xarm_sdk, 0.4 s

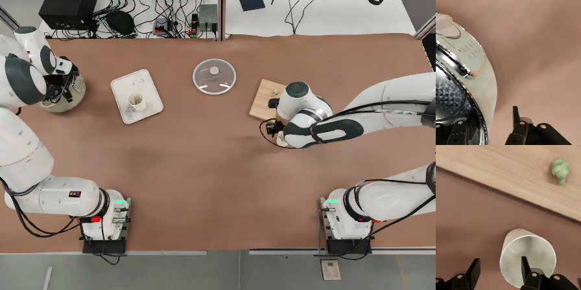R 309 -255 92, -2 -9 -100, 2 -100 8, 56. L 514 785 103, -19 15 -97, -68 -74 2, 46. Camera -89 25 1037, 35 1 -94, 0 -100 -1
right.set_servo_cartesian([309.5, -254.8, 92.2, 175.1, 1.3, 0.8])
right.set_gripper_position(535)
left.set_servo_cartesian([514.0, 785.5, 102.7, 178.8, 14.3, -42.9])
left.set_gripper_position(439)

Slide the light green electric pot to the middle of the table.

right.set_servo_cartesian([310.3, -257.7, 71.8, 174.5, 0.5, 0.0])
right.set_gripper_position(529)
left.set_servo_cartesian([520.1, 792.6, 90.3, 179.9, 14.0, -41.6])
left.set_gripper_position(397)
